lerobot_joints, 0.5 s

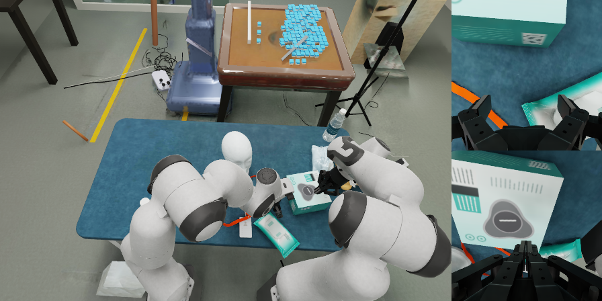R joints 11 -4 -34 -141 19 118 -14, 382 -343 167, -15 42 -90, -92 -40 -3, 1. L joints -40 15 -11 -141 -15 170 -11, 336 -169 77, 9 -25 -96, -94 -34 1, 85. Camera -129 28 1169, 56 4 -83, 8 -100 1
{"right_j1.pos": 10.9, "right_j2.pos": -4.2, "right_j3.pos": -34.2, "right_j4.pos": -141.1, "right_j5.pos": 19.0, "right_j6.pos": 118.0, "right_j7.pos": -13.9, "right_grip.pos": 2, "left_j1.pos": -40.2, "left_j2.pos": 14.7, "left_j3.pos": -10.9, "left_j4.pos": -141.5, "left_j5.pos": -15.1, "left_j6.pos": 170.1, "left_j7.pos": -11.2, "left_grip.pos": 100}

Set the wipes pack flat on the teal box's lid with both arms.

{"right_j1.pos": 12.7, "right_j2.pos": -18.7, "right_j3.pos": -27.4, "right_j4.pos": -158.8, "right_j5.pos": 8.5, "right_j6.pos": 126.9, "right_j7.pos": -16.3, "right_grip.pos": 0, "left_j1.pos": -58.9, "left_j2.pos": 3.5, "left_j3.pos": 1.0, "left_j4.pos": -159.0, "left_j5.pos": 5.5, "left_j6.pos": 177.0, "left_j7.pos": -51.5, "left_grip.pos": 100}
